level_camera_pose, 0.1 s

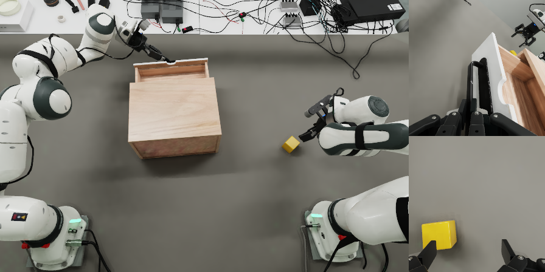R 459 935 424, -16 97 20, 80 0 60, 89. L -155 876 747, 83 48 -30, 7 -61 -79, 11. Camera 1031, 2 92 39, 100 -2 0
R615734356484597520580500560089 L461719437583548470507439421011

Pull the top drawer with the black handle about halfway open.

R613734355484597520579500561089 L461720436582548470508438422026
